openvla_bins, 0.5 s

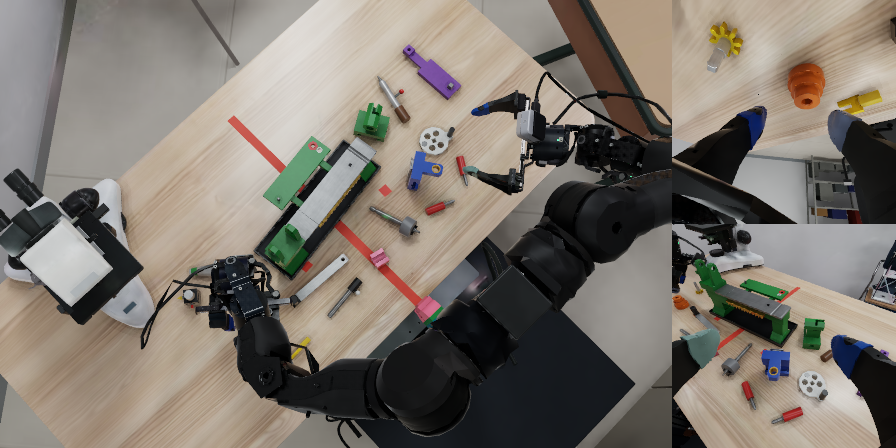R 235 -143 1251, -96 -7 26, 14 -96 23, 100. L -157 185 1326, 3 52 85, 100 -8 1, 54. Camera 1402, 0 -23 -97

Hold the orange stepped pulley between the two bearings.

128 128 128 128 128 128 254 133 132 137 122 124 120 134
